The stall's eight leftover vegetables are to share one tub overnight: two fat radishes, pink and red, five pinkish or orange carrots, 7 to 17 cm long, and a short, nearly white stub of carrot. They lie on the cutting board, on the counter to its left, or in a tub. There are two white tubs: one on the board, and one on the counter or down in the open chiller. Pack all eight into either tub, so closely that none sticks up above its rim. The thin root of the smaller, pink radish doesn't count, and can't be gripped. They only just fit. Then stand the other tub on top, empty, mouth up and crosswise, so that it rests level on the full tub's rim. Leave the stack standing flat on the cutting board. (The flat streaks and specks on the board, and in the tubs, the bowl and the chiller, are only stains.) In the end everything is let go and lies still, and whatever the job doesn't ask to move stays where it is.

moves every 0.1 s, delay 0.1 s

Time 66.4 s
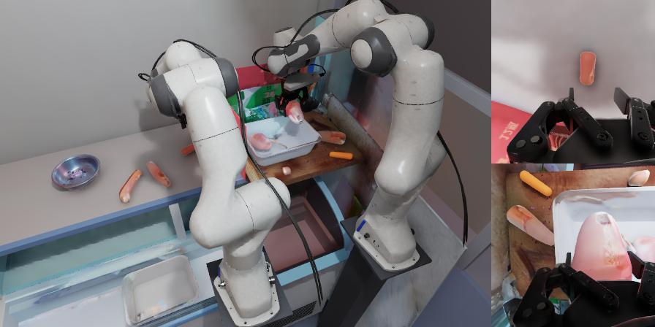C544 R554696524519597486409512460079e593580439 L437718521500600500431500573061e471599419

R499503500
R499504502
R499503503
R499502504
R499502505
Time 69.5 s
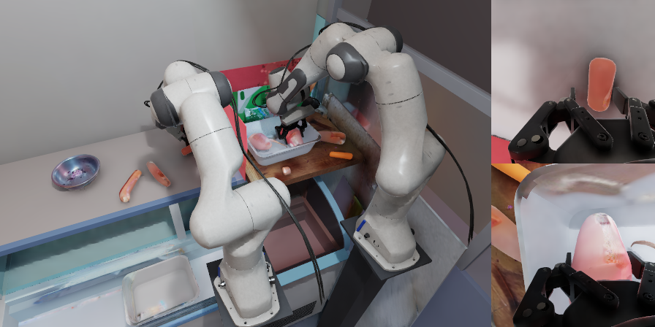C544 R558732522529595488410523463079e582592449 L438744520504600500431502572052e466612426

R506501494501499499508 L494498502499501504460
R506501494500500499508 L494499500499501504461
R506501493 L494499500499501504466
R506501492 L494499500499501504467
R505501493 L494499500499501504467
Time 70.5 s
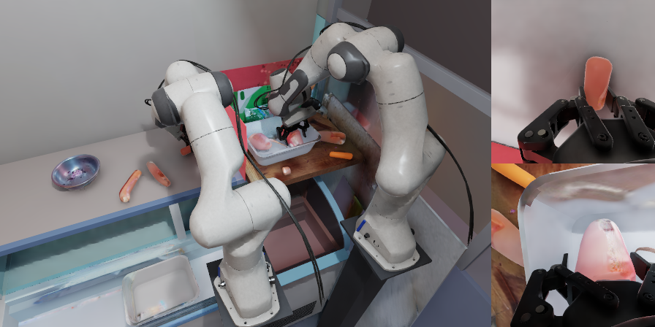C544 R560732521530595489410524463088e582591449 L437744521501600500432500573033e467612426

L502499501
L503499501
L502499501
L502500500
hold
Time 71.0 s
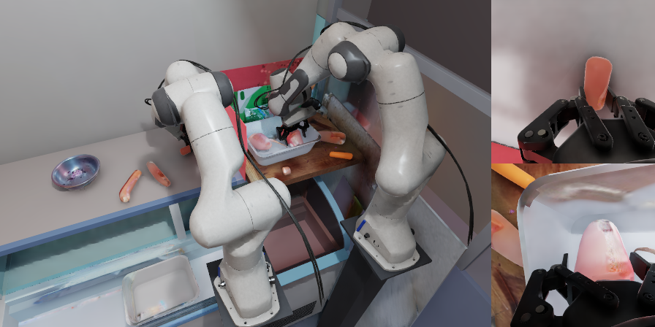C544 R560732521530595488410524463088e583591448 L437743521500600500431500573033e467612426

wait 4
R496488502 L501488499
R492475504 L501476499
R487454506 L500457499
R485436505 L500440497
R493424503500507501500 L500423495
R502419500500513502500 L501413493
R517438497500528506500 L505408491
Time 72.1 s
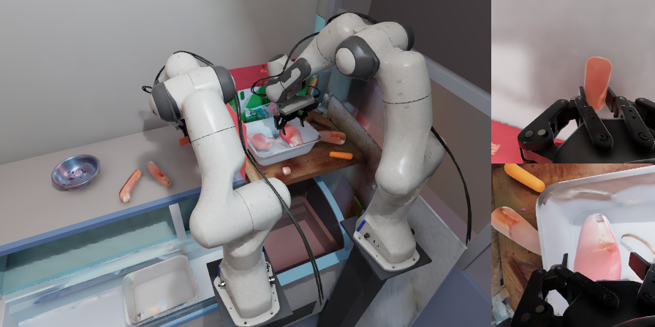C544 R556716523528595489409523465088e587586444 L436728523499600500432499573033e469606423

R528458495501539509500 L508408489499501498490
R537481494502547511500 L514410488499503498490
R541495492502551511500 L519413488499505497490
R538502492505552511500 L524415488499507497490
R534504492507552511500 L527416488499509496490
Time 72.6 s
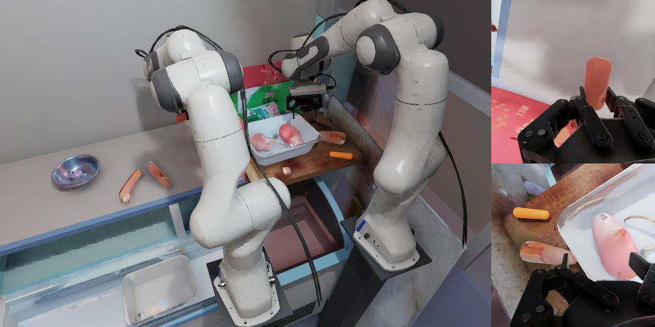C544 R566702525514598484402515509088e597579439 L438698522498600499432499573033e474593414

R532503492509552510500 L532419488499512496490
R531501491510552509500 L537422487499514496490
R532499491511552508500 L550434486498519495490
R533498492511552507500 L562446484497523495490
R533498492511552506500 L575466482496527495490
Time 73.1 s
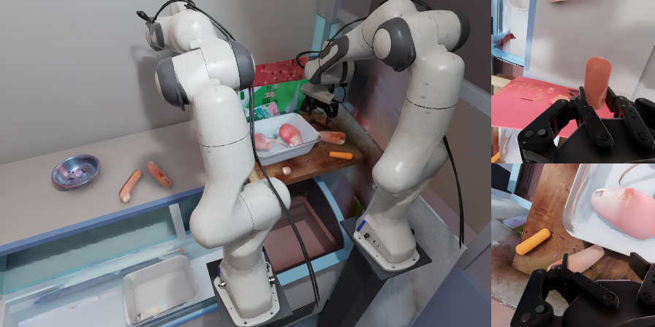C544 R582706525496600495432500573088e606574432 L451666519500600497444502583033e481583406

R534498493512552504500 L582481481495529495490
R535499493512552502500 L585493479495531496490
R537499494512552500500 L585500476494532496490
R535499494511549499500 L584502475494532497490
R534498496510546498500 L582501474494532497490
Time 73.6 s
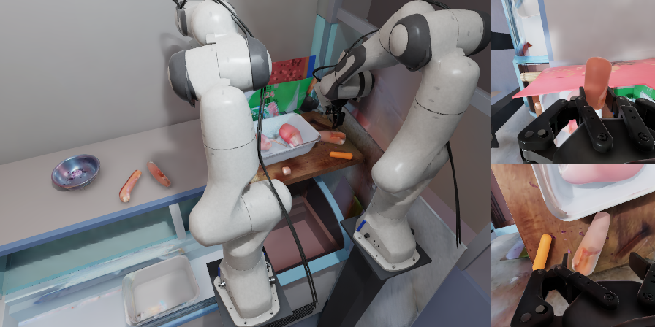C544 R596707525498599515491485598088e613571426 L482659515501600490476510597033e489579402

R524497497507532499500 L580500474495532498490
R514496498504518501500 L578500474495532499490
R507495500502509502500 L575508474495531500490
R504495501501504501500 L571517476495531501490
R504495501 L554540480496525502490
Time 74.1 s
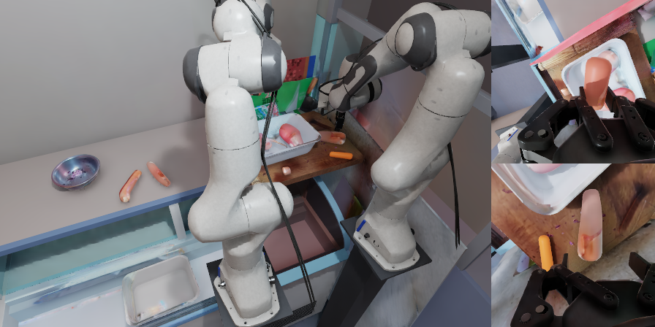C544 R602708524506598521521478595088e615570424 L511660509499599484510516598033e496578401

R504496501 L538559485496520502490
R503496501 L522576493498514500490
R502497500 L512586499499510499490
L507583501500508498490
R498500498 L505575501501507499490
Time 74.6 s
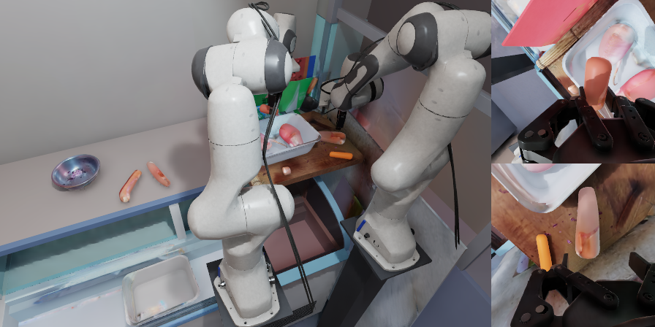C544 R604706525506597522524477594088e616570423 L528681503493598479530522593033e500581406

R498501498 L505559502501506499490
L504545502502505500490
L503527502502504500490
L501513503503503500490
L500505502503502500490
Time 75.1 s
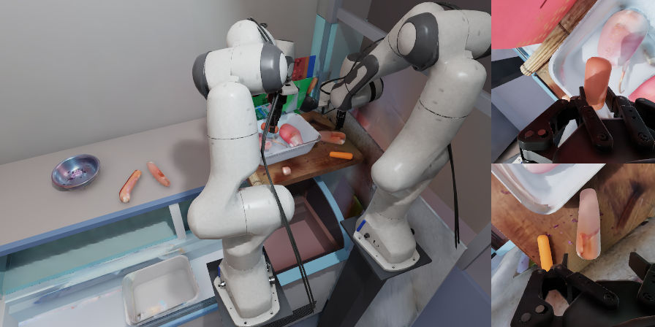C544 R603706524505597522523477595088e616570423 L530701502493597478535523591033e499586413

L499502502503502500490
L499502502
L499502501
hold
hold
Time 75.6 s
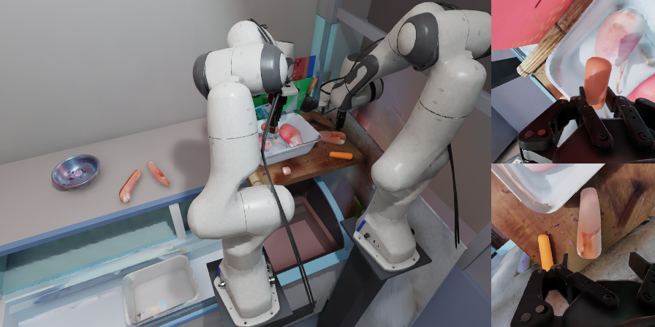C544 R603707524506597522523478595088e616570423 L530702503493598480535522591033e499586413

L498498498
L498497498
L499497499
L500498499
hold
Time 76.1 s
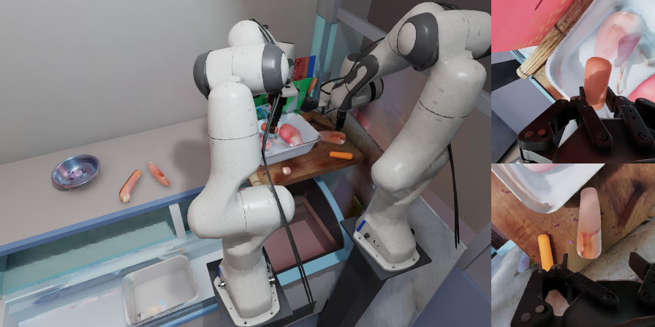C544 R603707524506597522523478595088e616570423 L530702503492598481537521591033e499586413

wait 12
R500514506 L499510499495499501490
R500529511 L498519498491499503490
R500545515 L495533492485498506490
R501557518 L493542488481498508490
R501559518 L494551491484498507490
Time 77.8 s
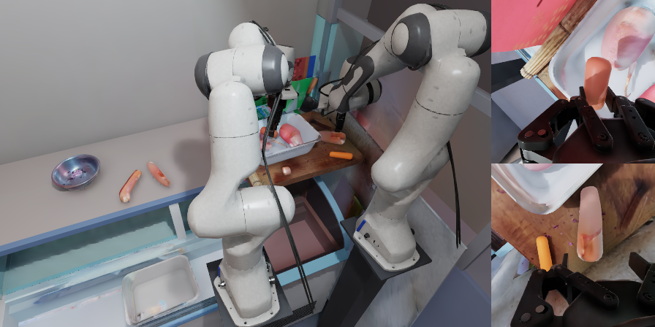C544 R603712525505598521524478595088e613572428 L529707500490596473536528589033e499589416

R502557518 L495555495489498506490
R503548517 L495552499493498505490
R504539516 L495545501496499504490
R503528510 L496535504499499503490
R503520505 L497527506500499503490
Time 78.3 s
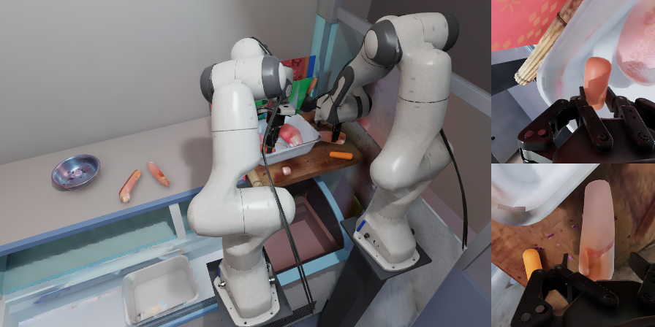C544 R604728529506598520524479595088e605579443 L528726496488591461535541585033e500600426

R502515502 L497519503501499503490
R501512502 L497513501501499503490
R501508502502500501460 L497508501501499503490
R501504503502500501460 L497505501501499503490
R501503503502500501460 L497502502501499503514
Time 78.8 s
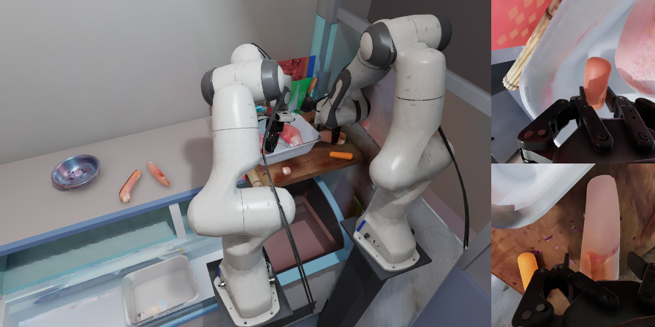C544 R604732529507598520523479595079e604581446 L527733495488591461534541584033e500603429

R500503502501500501460 L497501502502499503511
R501503502501500501460 L498501502502499503511
R501504500501500501460 L497501502501499503505
R501504501501500501460 L498501500
R500504501501500501460
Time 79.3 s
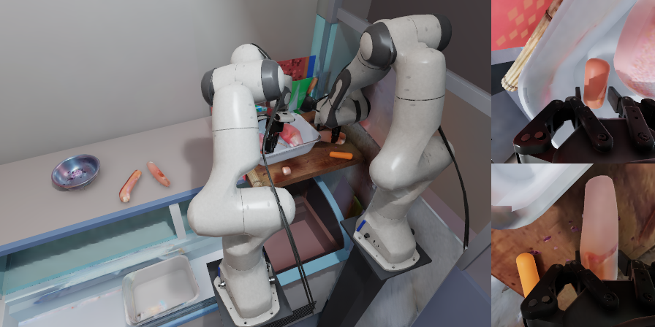C544 R604732529506598521524478595056e604581446 L527733496487591462533541585044e500603429

R500504501
R500504501
R500504501
R500504501
R500491501 L502488504
R500477501 L504476509
R500458500 L506456515
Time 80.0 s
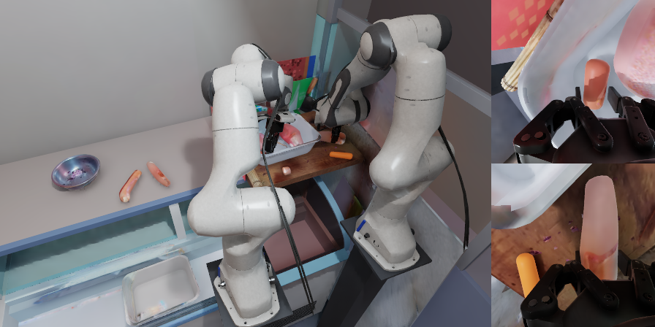C544 R604732530506598521524478595056e604581445 L527733496486591462532541585044e500603429

R500440500 L508438518
R498422498500499501490 L507419513
R496411495500499501490 L505408507
R483419493499485502490 L502402500499499498523
R469432492499472502490 L498401495499499497523
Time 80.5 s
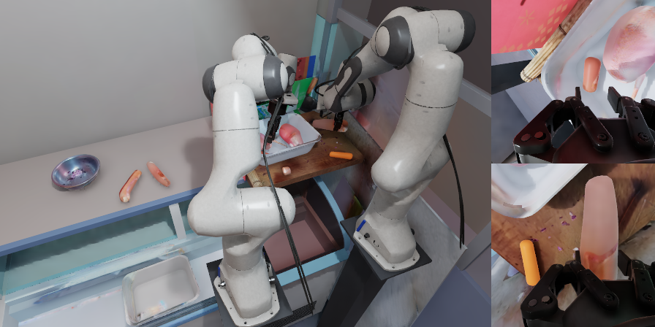C544 R604712532506598521520478596056e609574433 L528712503484591463531540586045e501599425

R458455491498460502490 L494403492499498496520
R453473492497455501490 L492405490498497496510
R450487494496452500490 L483409487499494495500
R450494497496451499490 L476413486499492495500
R450497500497450498490 L458430482501486494500
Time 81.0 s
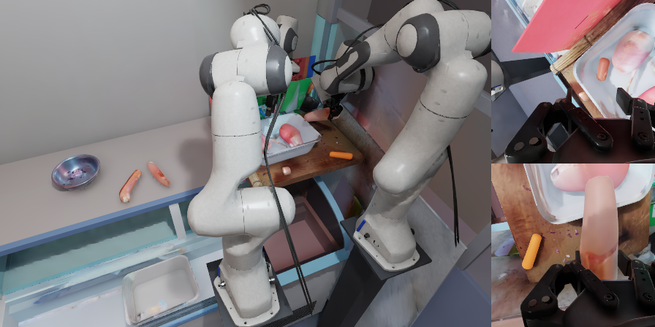C544 R589698529494598518471481594056e614570422 L524678502485592464525539589066e501588415

R451499503497450498490 L443446478503480494500
R451500504498450497490 L429467474504475494500
R451501505498450497490 L423483468505472495500
R451501506498450497490 L422494467506470496500
R451502506498450497490 L425499468508470497500
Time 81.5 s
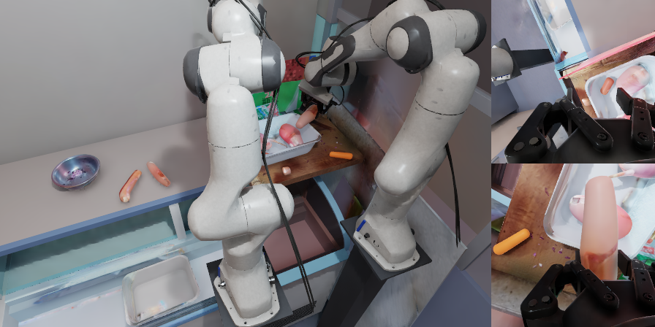C544 R570698527487599509420484558056e609571426 L499661497497594466501534594066e495579402

R451502507498450496490 L427503468508470498500
R451502507499450496490 L429504469509469499500
R451502507499450496490 L431511471509470500500
R451502507499451496490 L432518473509470500500
R452503507500451496490 L435527474509471500500
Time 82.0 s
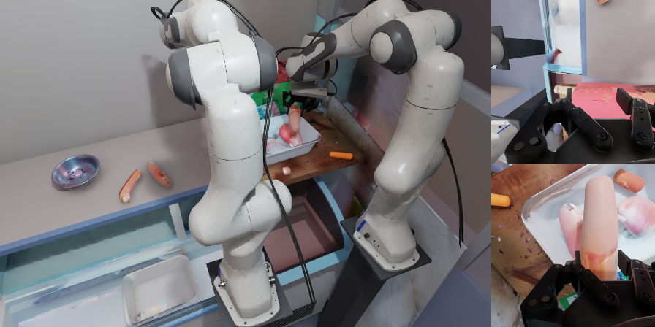C544 R552698527488599500401488498056e601575431 L466664487507597475465526590066e491574391

R453503507500451496490 L438535476508472500500
R459503508501455496490 L440540478508472501500
R465503508501460496490 L441543480507473501500
R479502509501473496490 L440543481507473502500
R490502509501485497490 L439545484507473502500
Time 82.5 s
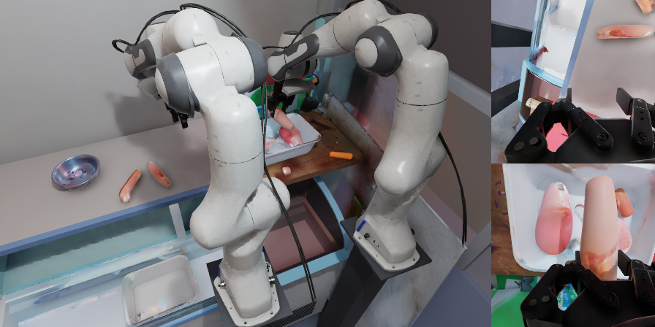C544 R535698526492600495417490445056e594579437 L439678478509598485435517574066e486573387

R499501508501493497490 L437546485507473502500
R503500507501497497490 L436547486506473502500
R504500505501498497490 L435547487506473502500
R504499505 L434547488505473503500
R503500504 L434547488505473503500
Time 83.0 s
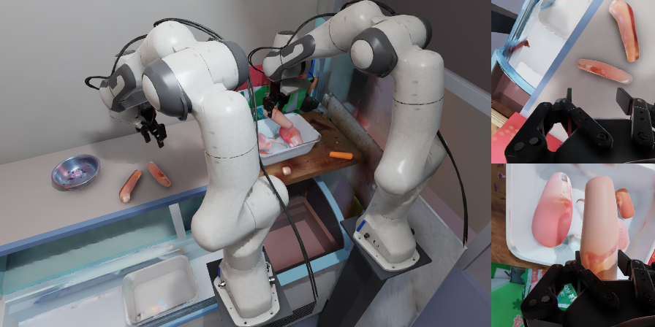C544 R533699527493600495423492437056e592580438 L413695470506600493414509549066e478576390

R502500503 L433546489505473503500
R502501502 L437541492504475503500
R502501502 L440537495504477503500
L451530499503481503500
L459525502503485502500
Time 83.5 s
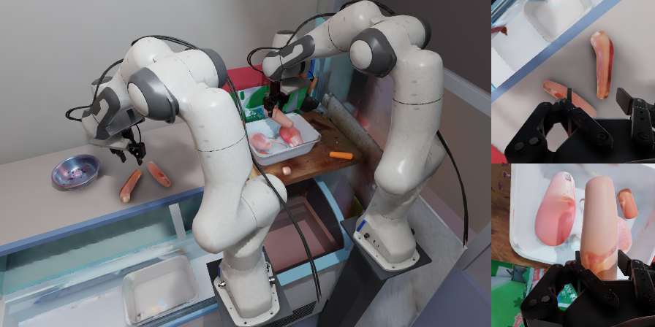C544 R534699528495600496423493436056e592580439 L391711462501600497402502521066e467583396

L474515505503490501500
L484507507503494500500
L491502507503496499500
L494499507503497499500
L495498506503497499500
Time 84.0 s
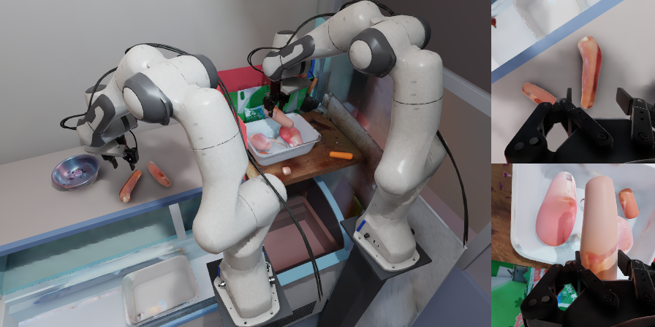C544 R534699529495600496423493436056e592581439 L383716461499600497401500513066e463588400

L496499505503497499500
L497500503502498499500
L497501501
L499501501
hold
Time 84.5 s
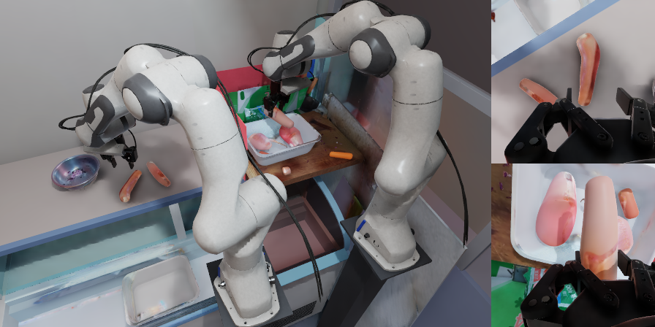C544 R534699529495600496423493436056e592581439 L382716462500600499401500510066e462588400

hold
hold
hold
hold
hold
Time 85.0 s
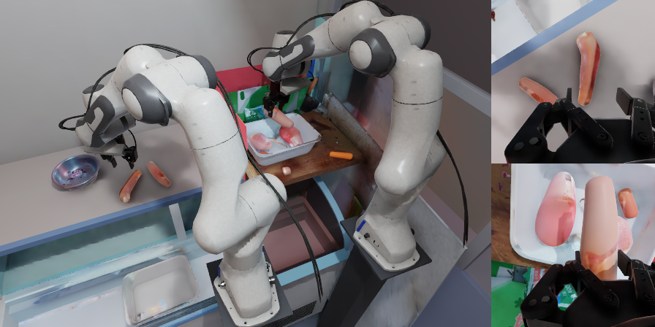C544 R534699528495600496423493437056e592581439 L382716463500600500400500510066e462589400

hold
R497512500496500505490 L497514502
R493524501492500510490 L493528505
R492542500488499514490 L493544505
R492557501487498516490 L493555505
R492561503491497513490 L495555504
R491560504495498509490 L495551504
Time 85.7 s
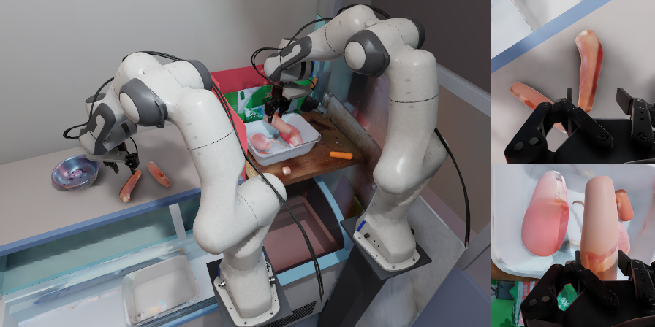C544 R533709527485598485423479439056e590584444 L382727463501600499401501510066e458593403

R489548505499498506490 L496540504
R487537504500498505490 L496530504
R490524502501498505490 L498520502
R494515500501499505490 L501513499
R496509501501499505490 L501509499
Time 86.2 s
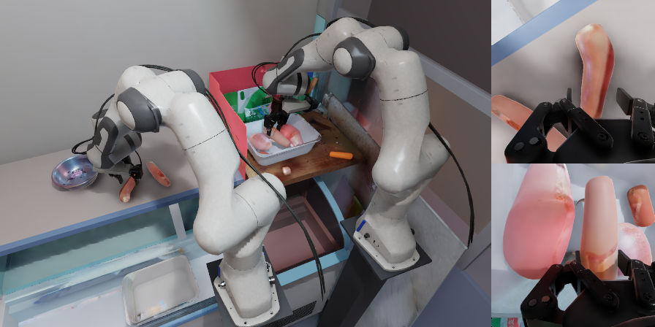C544 R533725526483597481424475439056e587591452 L381741463501600499401501510066e453601408

R497506502501499505490 L501507500
R497504502502499505514 L501503500501500501460
R497503502502499505511 L500500500501500501460
R497503501501499505511 L500499500501500500460
R497504500501499504500 L501498499501500500460
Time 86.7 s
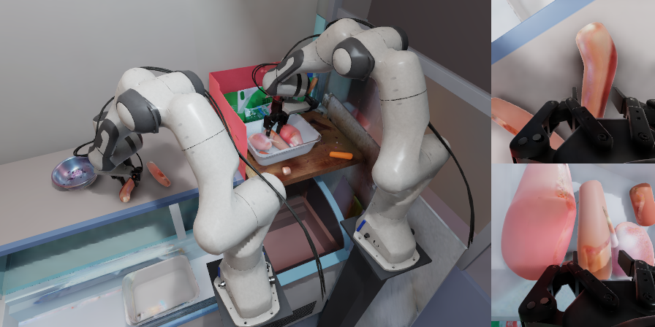C544 R532725526482597481425474439065e587592453 L381743463501600499401501510049e453602408

R499504499501500503500 L501499499501500500460
R501504499 L501499499500501500460
R501504498 L501499499500501500460
R500502498 L501499499500501500460
L501499499
